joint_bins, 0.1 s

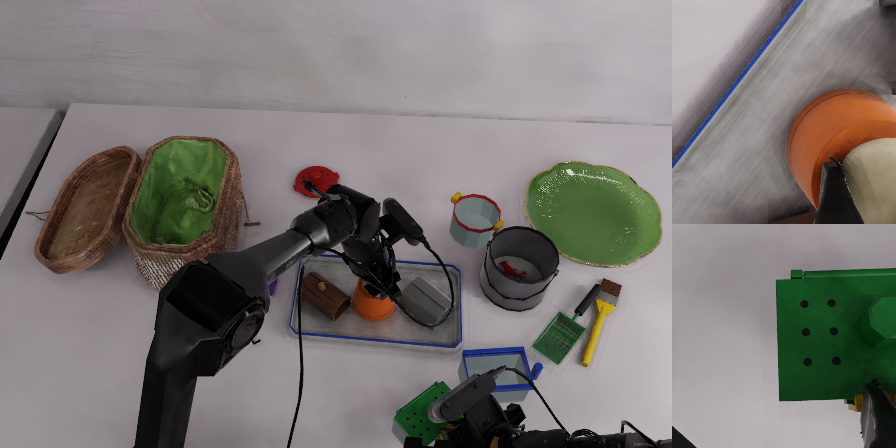R joints 81 69 -22 -53 30 86, 125 -84 75, 46 37 -81, 62 -78 0, 10. L joints -32 116 -90 -6 55 23, 366 26 71, 14 -20 -97, -82 -57 0, 43. Camera -217 56 957, 62 4 -78, 6 -100 0

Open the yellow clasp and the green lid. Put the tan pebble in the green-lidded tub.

129 128 128 127 128 130 0 128 128 128 128 128 128 0
